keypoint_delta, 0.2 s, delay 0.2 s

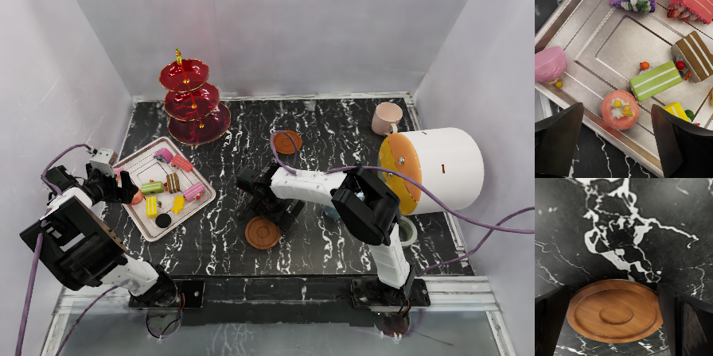R -4 833 342, 14 98 17, 80 -1 -60, 87. L -461 766 432, 21 58 79, 97 -1 -24, 68. Camera 848, -2 86 51, 100 2 0

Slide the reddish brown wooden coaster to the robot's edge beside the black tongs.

R488496481507501496495499495 L500500500496500501505500499
